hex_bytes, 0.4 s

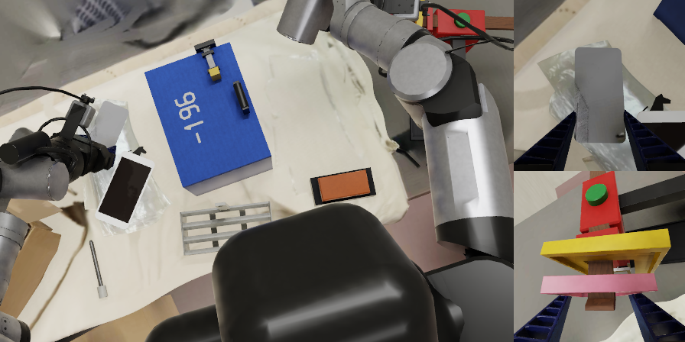R 273 975 461, 72 66 20, -2 31 -95, 73. L -337 1114 251, 19 87 46, 93 0 -36, 62. Camera 1110, 0 99 17, 100 0 0

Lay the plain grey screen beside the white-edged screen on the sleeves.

7E980882D800800800B0B7F18018108087FD807CA9
